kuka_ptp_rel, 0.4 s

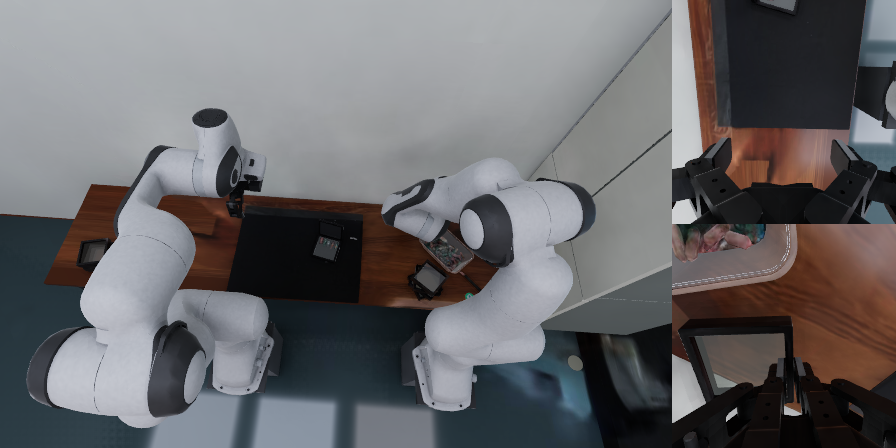R joints -2 10 20 -154 36 177 79, 441 -199 68, 21 15 -96, -60 80 -1, 7. L joints 0 -41 -1 -154 1 113 44, 330 309 311, 1 2 -100, -100 0 -1, 85. Camera -178 17 1156, 47 3 -88, 7 -100 1

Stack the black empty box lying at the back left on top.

R: PTP_REL {A1 -1.01, A2 -15.64, A3 -3.44, A4 -4.73, A5 -11.07, A6 -17.09, A7 -20.89}
R: GRIP(0.0)
L: GRIP(85.0)
